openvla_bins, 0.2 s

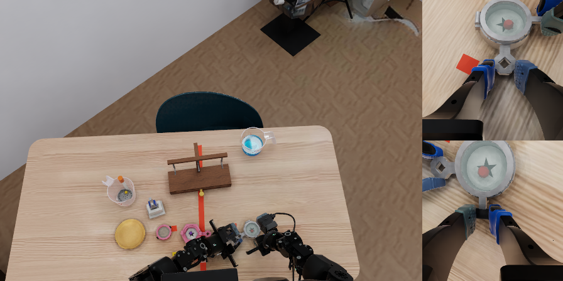R 161 337 1257, -34 22 91, 86 -31 40, 15. L 88 328 1270, 70 -7 71, 48 79 -38, 22. Camera 1299, -1 -44 -90

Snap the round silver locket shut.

128 128 128 128 128 128 0 128 128 128 127 128 127 0
